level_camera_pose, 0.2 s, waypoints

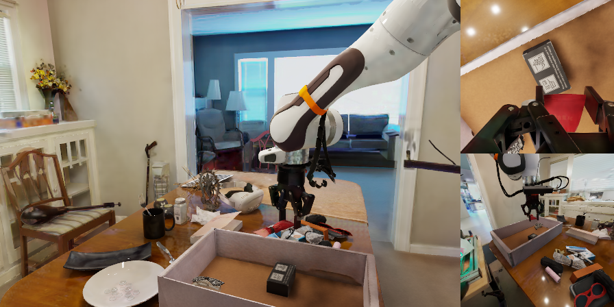R 163 351 807, 1 100 0, 65 -1 -76, 47. Camera 539, 0 19 98, 100 1 0
R541588452501600500565499424047

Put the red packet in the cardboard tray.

R531588439500600499583500444046
